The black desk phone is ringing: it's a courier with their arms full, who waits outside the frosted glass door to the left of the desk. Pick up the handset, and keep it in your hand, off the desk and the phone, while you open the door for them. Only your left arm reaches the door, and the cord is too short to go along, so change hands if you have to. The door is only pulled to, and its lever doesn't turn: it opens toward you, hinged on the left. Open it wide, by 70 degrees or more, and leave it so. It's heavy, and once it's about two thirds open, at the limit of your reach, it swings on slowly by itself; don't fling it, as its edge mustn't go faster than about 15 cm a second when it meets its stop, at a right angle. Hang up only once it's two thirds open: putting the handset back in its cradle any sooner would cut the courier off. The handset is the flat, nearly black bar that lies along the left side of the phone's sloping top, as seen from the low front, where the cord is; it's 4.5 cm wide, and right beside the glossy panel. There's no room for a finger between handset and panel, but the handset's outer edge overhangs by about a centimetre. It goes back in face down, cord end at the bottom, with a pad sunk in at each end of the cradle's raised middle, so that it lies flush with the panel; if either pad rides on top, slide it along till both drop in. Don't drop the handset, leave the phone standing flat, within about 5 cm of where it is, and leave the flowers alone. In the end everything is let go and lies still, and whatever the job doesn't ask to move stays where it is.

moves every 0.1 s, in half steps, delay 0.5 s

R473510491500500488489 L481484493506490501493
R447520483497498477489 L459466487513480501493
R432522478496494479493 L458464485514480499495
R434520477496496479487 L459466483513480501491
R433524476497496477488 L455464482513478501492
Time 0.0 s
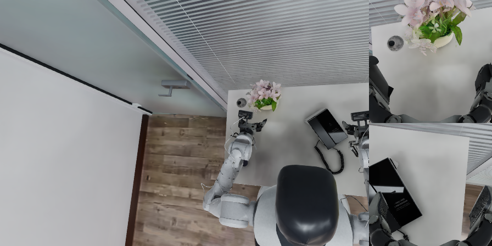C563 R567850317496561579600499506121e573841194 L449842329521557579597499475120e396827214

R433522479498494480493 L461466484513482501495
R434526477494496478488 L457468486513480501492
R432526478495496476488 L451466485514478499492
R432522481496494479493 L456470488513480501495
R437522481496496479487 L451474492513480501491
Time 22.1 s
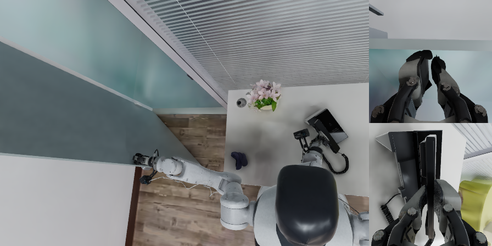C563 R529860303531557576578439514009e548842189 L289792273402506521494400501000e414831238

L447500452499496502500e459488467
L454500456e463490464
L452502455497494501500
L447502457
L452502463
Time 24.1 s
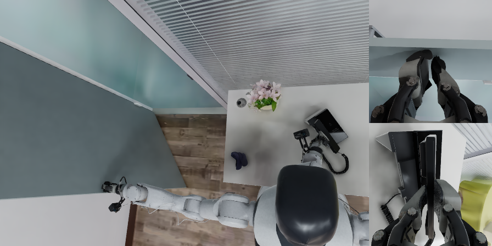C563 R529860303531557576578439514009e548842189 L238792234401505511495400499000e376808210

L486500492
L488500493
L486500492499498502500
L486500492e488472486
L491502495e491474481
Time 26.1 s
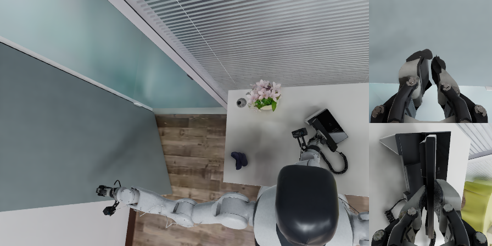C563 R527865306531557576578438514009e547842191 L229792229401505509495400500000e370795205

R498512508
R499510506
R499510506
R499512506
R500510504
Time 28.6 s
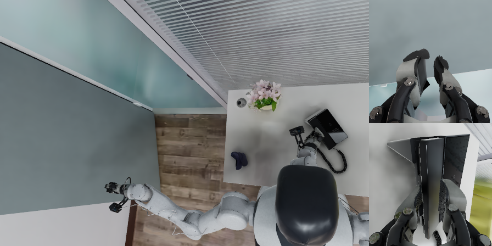C563 R524874310532557576577438514025e543842194 L247792235401504511499404529008e378804190

R501512505500502500508 L554498523475506504506
R499516506500502500507 L564496522470506503506
R496512502 L553496520475504504500
R493496491e507502500 L553498520475504504506
R490484482e507500492 L561500522472504504506
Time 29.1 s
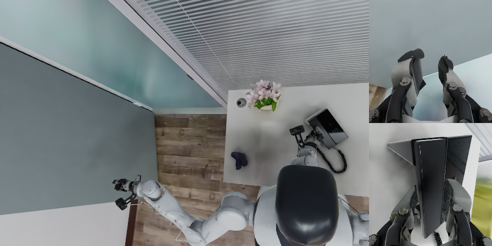C563 R525876311531557576577438514036e543842194 L263791240401504514505415553020e384804179

R489482484 L552498519476504505500
R491484483 L552498519476506505506
R492484482 L553498517475504504506
R494490487e511502497 L532500512486502501500e499476486
R495492488 L526498511489502503500e495474488
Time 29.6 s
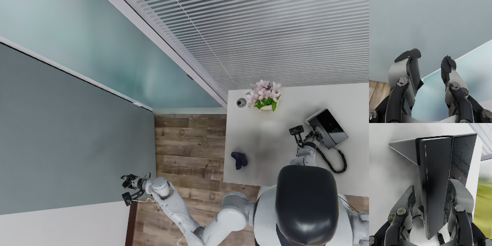C563 R524877310532557576578438514043e543842195 L276791245401505516508429570029e387801173

R499494495e514502504 L517498507492502502500e498484492
R499494495 L514500508493502500500
R503486490500500500513 L507500504
R502488492500500500513e511502497 L502498504e498492499
R503488490500500500508
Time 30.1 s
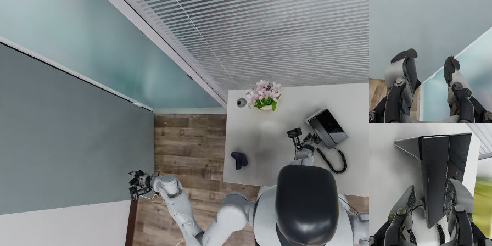C563 R521873307532557576578438514043e544842193 L288791248402505518512444582036e388796168

R504492493e513502501 Le499494497
R502490492
R503494495e509502501 Le499494497
R503492495
R503496495e509502501 Le499494497
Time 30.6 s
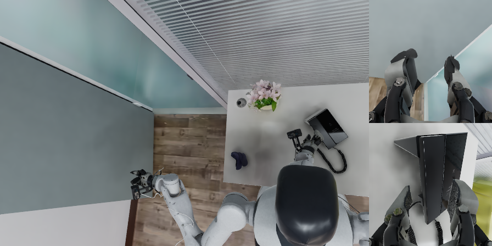C563 R521871305532557576578439514054e546843193 L290791249402505518513447584036e388793167

R501492494
R502496497e509500501 Le499494497
R503492495
R503496495e507500500 Le499494497
R501494494e496498491
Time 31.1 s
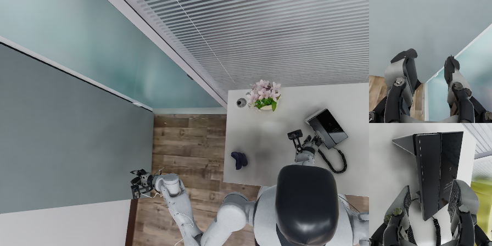C563 R522869304531557576578439514055e548843193 L290791249402505519513447584036e387792167

R503496495e505500499 Le499492497
R501492494
R502492497
R502496497
hold
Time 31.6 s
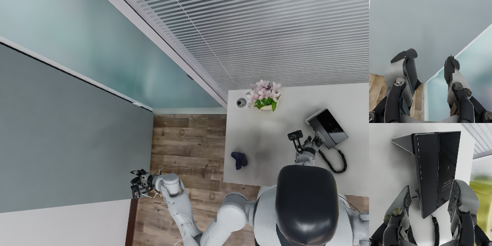C563 R522867303532557576577438514055e549843193 L290791249402505519513447584036e387791166

hold
hold
hold
hold
hold
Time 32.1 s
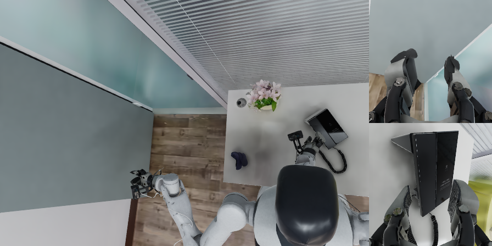C563 R522866302531557576578439514055e550843193 L290791249402505519513447584036e387791166

hold
hold
hold
hold
hold
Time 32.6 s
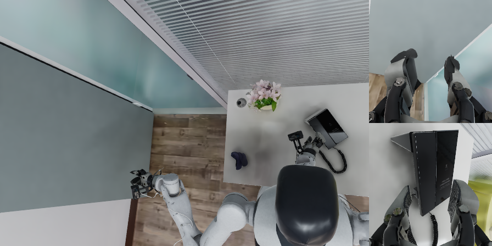C563 R522866302532557576578439514055e550843193 L290791249402505519513447584036e387791166

hold
hold
hold
hold
hold
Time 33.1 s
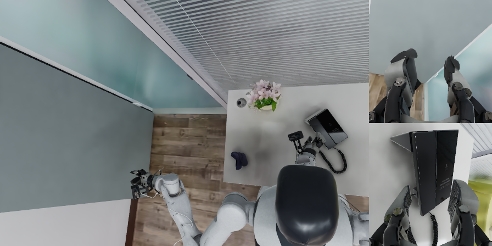C563 R522866302532557576578439514055e550843193 L290791249402505519513447584036e387791166

done
